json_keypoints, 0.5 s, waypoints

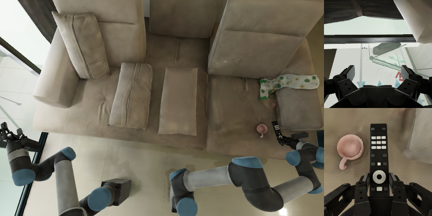R 476 -899 81, 45 13 -88, 27 -96 0, 36. L 319 681 438, 78 61 -13, -10 -8 -99, 85. Camera 198 -88 1300, 32 3 -95, 10 -100 0
{"right": {"points": [421.4, -914.3, 187.3, 468.3, -871.8, 81.5, 483.3, -926.0, 81.4]}, "left": {"points": [225.6, 607.3, 453.7, 313.6, 676.8, 386.1, 324.5, 685.1, 490.1]}}

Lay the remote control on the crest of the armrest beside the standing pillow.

{"right": {"points": [520.8, -801.7, 228.2, 567.4, -767.6, 122.5, 576.1, -786.0, 122.4]}, "left": {"points": [225.7, 607.0, 453.7, 313.6, 676.7, 386.1, 324.5, 684.9, 490.2]}}
